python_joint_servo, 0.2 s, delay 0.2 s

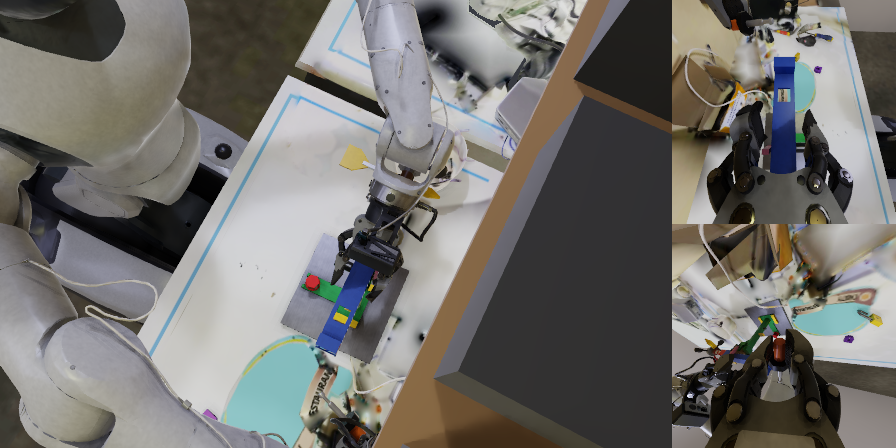R joints 23 -67 -61 -36 79 14 74, 570 -280 247, 1 37 -93, -38 -86 -35, 15. L joints 9 -62 -1 -79 23 -36 -14, 453 -78 254, 2 -87 -50, -100 -3 0, 52. Camera 508 -254 1199, -13 26 -96, 90 44 0
right.servo_j([0.408, -1.173, -1.059, -0.621, 1.385, 0.251, 1.295])
right.gripper.move(0.015)
left.servo_j([0.150, -1.082, -0.010, -1.386, 0.402, -0.622, -0.251])
left.gripper.move(0.052)

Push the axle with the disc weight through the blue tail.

right.servo_j([0.381, -1.255, -1.028, -0.577, 1.354, 0.075, 1.239])
right.gripper.move(0.000)
left.servo_j([0.150, -1.084, -0.013, -1.380, 0.401, -0.626, -0.249])
